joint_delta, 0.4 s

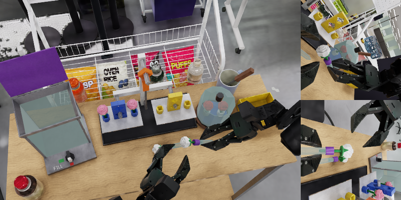R joints -39 -56 50 -87 -32 8 68, 468 -155 161, -1 82 -58, 100 1 -1, 15. L joints -22 40 -57 -134 30 40 20, 435 -64 203, 71 -63 -31, -70 -64 -31, 48. Camera 152 77 1088, 47 -8 -88, -17 -99 0

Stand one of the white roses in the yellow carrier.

R498500499498499500500485 L494492494507494503503501
